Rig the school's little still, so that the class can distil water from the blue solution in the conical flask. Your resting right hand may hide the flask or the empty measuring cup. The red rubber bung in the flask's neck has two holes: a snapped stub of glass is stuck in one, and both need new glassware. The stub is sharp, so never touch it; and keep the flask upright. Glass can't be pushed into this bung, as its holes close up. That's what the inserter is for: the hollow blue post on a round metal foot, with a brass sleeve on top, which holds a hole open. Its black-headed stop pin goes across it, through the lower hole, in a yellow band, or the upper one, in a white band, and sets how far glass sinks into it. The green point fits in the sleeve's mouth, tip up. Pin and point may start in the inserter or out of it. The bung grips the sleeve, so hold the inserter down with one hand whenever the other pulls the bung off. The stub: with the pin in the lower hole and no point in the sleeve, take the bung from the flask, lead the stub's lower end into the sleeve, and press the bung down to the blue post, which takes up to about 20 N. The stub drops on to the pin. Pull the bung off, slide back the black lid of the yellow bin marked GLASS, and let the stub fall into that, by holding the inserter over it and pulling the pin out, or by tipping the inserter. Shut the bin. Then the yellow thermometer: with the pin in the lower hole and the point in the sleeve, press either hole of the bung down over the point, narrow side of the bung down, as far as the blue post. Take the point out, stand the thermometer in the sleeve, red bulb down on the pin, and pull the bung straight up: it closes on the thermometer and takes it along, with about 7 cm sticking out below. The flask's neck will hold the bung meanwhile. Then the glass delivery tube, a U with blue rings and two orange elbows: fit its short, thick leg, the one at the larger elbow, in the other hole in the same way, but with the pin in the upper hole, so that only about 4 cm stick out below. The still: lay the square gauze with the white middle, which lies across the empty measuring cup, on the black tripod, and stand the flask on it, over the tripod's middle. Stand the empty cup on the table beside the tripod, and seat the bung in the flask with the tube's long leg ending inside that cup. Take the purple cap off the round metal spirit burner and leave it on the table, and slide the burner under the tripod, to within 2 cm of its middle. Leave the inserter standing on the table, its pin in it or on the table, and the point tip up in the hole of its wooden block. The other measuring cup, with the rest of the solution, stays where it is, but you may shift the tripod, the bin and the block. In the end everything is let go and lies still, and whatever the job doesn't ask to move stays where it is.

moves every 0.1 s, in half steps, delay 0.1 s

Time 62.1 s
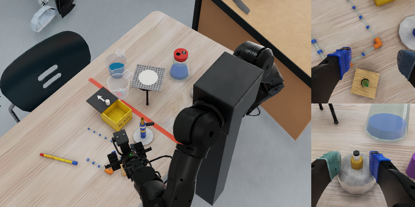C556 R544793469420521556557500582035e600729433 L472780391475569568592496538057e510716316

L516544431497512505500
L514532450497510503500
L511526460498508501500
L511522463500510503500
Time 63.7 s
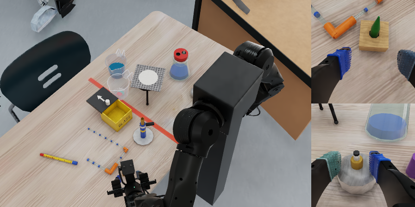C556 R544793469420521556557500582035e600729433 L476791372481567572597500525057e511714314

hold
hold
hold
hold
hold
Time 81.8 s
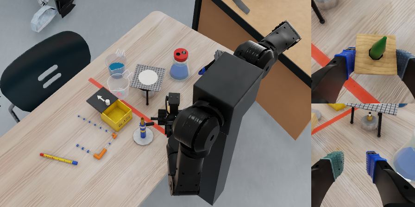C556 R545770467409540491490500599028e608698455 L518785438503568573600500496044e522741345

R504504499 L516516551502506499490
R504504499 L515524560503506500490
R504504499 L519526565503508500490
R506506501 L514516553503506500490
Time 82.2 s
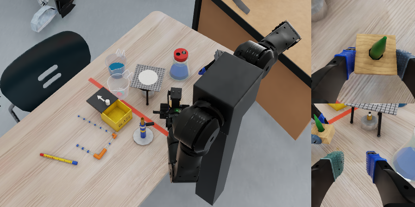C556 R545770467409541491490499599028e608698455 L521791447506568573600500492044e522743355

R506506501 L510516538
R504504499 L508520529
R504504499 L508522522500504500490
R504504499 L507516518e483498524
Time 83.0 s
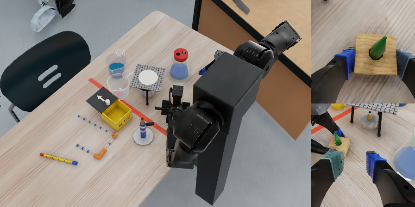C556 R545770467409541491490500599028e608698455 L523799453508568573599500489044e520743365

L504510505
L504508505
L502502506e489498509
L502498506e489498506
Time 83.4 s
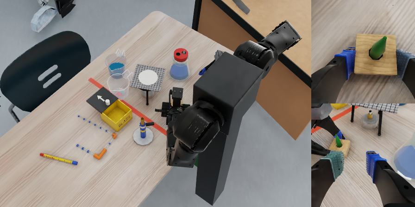C556 R546770467409541491490500600028e608698455 L523801453508568573599499490044e520743366

L501498504
L496500501
hold
hold
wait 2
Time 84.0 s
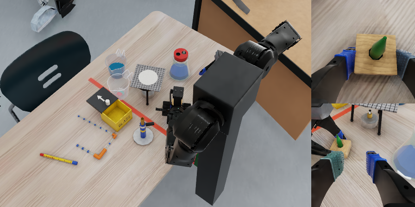C556 R546770467409541491490500600028e608698455 L524800454508567574599500489044e519742367

hold
hold
L499500498500500500519
L499500498500500500519
L500500500500500500516
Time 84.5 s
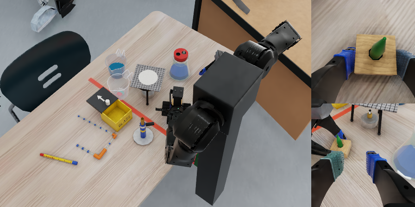C556 R546770467409541491490500600028e608698455 L523800454508567574599500489059e519742366

hold
L499476480
L497454461
L497464464e480498450
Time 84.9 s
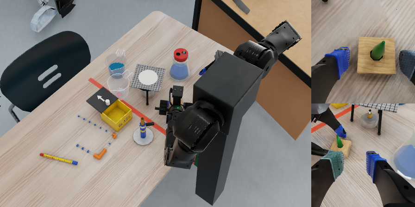C556 R546770467409541491490500600028e608698455 L523795452508566575599501488061e518742362

L500468459500498500500e482494450
L502454455501500502500
L505456462
R480502478 L508458460503500497500
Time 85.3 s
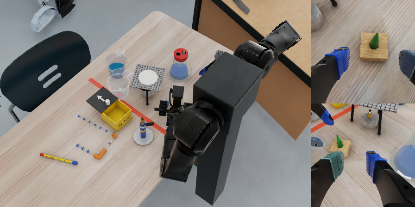C556 R546770467409541491490500600028e608698455 L523786445507564576599501489061e515741352

R461506455500496500500 L511448460507498497500
R449502441498494501500 L511442460509498498500
R447504440 L503452453507496499500
R447502440498496504500 L494458451510496500500
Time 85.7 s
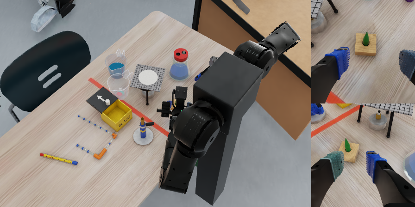C556 R539773459411544491489499599028e608700454 L525775438507559580600500491061e514738342

R447502440498494504500 L491466451508498501500
R446500446500494503500 L478476448506498501500
R443498446499496506500 L469484443507498499500
R446498446499496506500 L463492442506496501500
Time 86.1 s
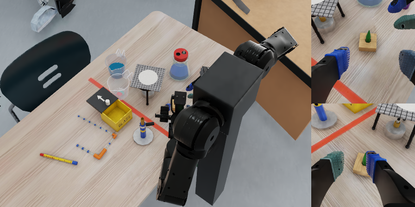C556 R530774447411544487486499599028e606705453 L520768429506552585600501493061e512732332

R447500445500496503500 L461500439506498501500
R446498446500496503500 L457504437507498499500
R445498444498494504500 L453510435504498502500
R445498444498494504500 L451512434503500500500
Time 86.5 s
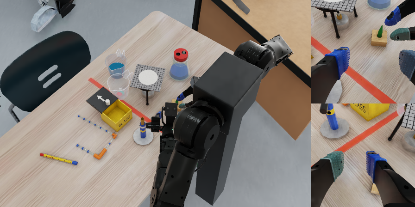C556 R521776436411544484482500598028e604713450 L512767419504545589600501496061e508723323

R446500446 L451510434506500501500
R446498446500496503500 L450510435504498502500e491456474
R446498446 L455514438503498500500e496466480
R443496446499496506500e473546470 L456514443504498499500
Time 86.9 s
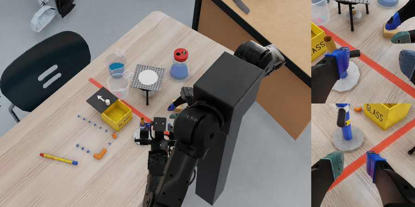C556 R511778426412544483480500598028e599721447 L502767408503538592600501497061e505716318

R447498445498494504500e472544469 L457516447504498499500
R469500474 L459532462507496499500
R487498497 L459548474510496500500
R497498505 L468562502512496498500
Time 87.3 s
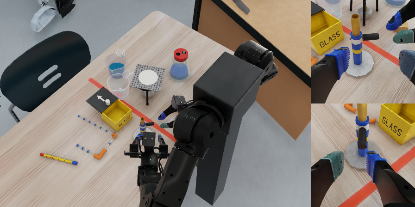C556 R505778418412542479477501597028e596726443 L493772399501533595600501499061e505716319

R495498507 L480564524512496498500
R495496507 L491558533512498498500
R497496505 L497532525509498498500
R497496505 L499526521506498498500
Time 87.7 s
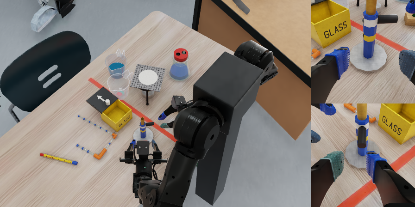C556 R505778418412543479477501597028e596726443 L490783402499527596600501501061e508727326

R495496507 L501528520
R495496507 L502534519503500497500
R495496504 L502524519506500498500
R495496504 L503522516
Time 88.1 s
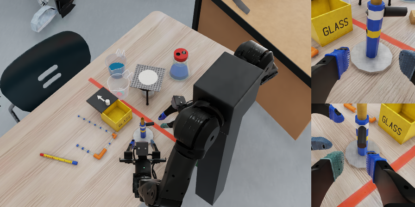C556 R505778418412543479477501597028e596726443 L489788405498523597600501502061e508731332

R495496507 L504518515
R495496507 L503514513503500497500
R497496505 L504514512
R497496505 L504516512
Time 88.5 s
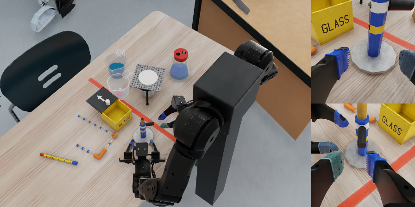C556 R505778418412543479477501597028e596726443 L488791406497522598600501503061e509734337

R494496505 L506514511503502497500
R495496507 L506508508
R497496505 L508506507
R497496505 L507502505
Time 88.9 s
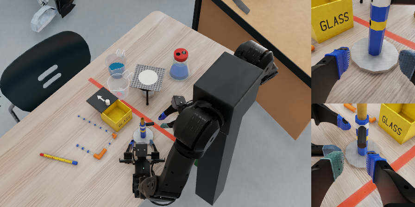C556 R505778418412543479477501597028e596726443 L488792407497520598600501503061e508736340

R494496505 L507502505
R494496505 L508502504
R497496505 L508502504
R497496505 L508502504
R497496505 L508502504
R495496507 L508504504
R494496505 L507504502
R494496505 L508502504
R497496505 L508502504
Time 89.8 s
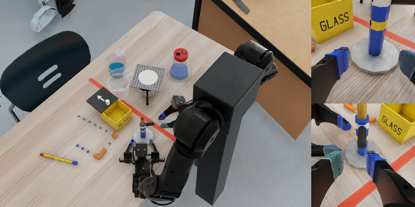C556 R505778418412543479477501597028e596726443 L488792407497520598600501503061e508736340

R497496505 L507502502
R497496505 L507502502
R494496505 L508502504
R495496507 L508502504
R497496505 L507502502
R497496505 L507502502
R494496505 L507502502
R494496505 L507502502
R495496507 L508502504
R497496505 L508502504
R497496505 L508502504
R497496505 L507502502
R495496507 L507502502
R495496507 L509506521499500498481
R495496504 L512506537499500498481
R495496504 L512504544502502499489
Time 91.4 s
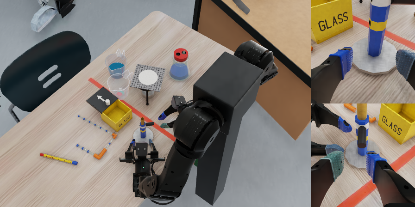C556 R505778418412543479477501597028e596726443 L489793410497521598600500502044e509736341

R495496507 L509502536
R495496507 L507504525
R497496505 L508506519
R497496505 L507508518
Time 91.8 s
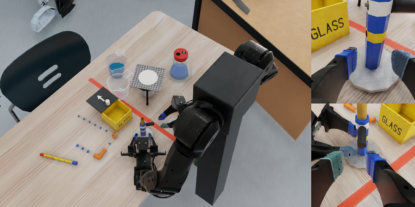C556 R505778418412543479477501597028e596726443 L489793415498520598600500502043e509738345

R494496505 L505506519
R494496505 L506504521
R497496505 L506506521
R497496505 L507506518
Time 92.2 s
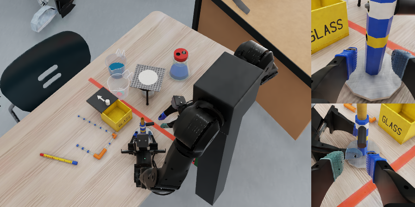C556 R505778418412543479477501597028e596726443 L489794418498520598600500502043e509739347

R495496507 L507504512
R494496505 L506502508
R495496504 L507502505
R497496505 L507502505
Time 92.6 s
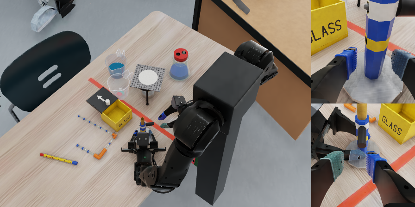C556 R505778418412543479477501597028e596726443 L489794419498520598600500502043e509739349

R497496505 L507502502
R495496507 L507502502
R494496505 L507502502
R494496505 L507504502
R497496505 L507504502
R497496505 L507502502
R497496505 L508502504
R495496507 L507502502
R495496507 L507504502
R494496505 L507504502
R495496504 L507502502
R497496505 L507502502
R497496505 L507502502
R494496505 L506502501
R495496507 L506504501
R497496505 L504504502
R497496505 L507504502
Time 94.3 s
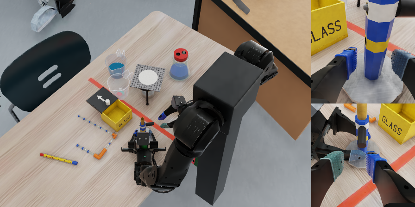C556 R505778418412543479477501597028e596726443 L489794419498520598600500502043e509739349

R495496507 L508502504
R494496505 L508502504
R494496505 L508502504
R497496505 L508502504
R497496505 L508502504499500498460
R497496505 L507502502499500498460
